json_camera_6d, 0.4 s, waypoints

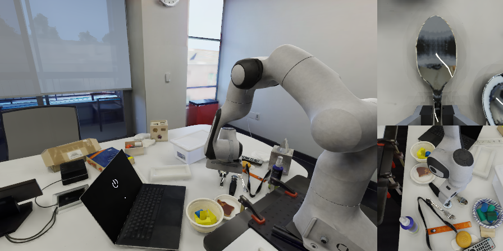R 195 281 1072, -4 94 35, 97 12 -22, 9. Camera 651, 3 -94 -34
{"arm": {"position": [0.195, 0.281, 1.072], "rotation": [0.248, -0.331, 0.910, 0.968, 0.121, -0.220], "gripper": 0.009}}

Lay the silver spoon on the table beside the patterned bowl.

{"arm": {"position": [0.189, 0.231, 1.068], "rotation": [-0.074, -0.338, 0.938, 0.997, 0.004, 0.080], "gripper": 0.005}}
